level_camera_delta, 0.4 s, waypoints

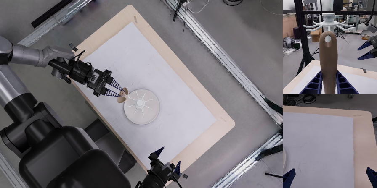R 146 1068 -216, 55 57 62, 74 1 -67, 103. L -85 911 78, 88 0 -47, -47 2 -88, 21. Camera 1275, 0 100 8, 100 0 0

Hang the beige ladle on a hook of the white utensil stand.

L507499496500500500479
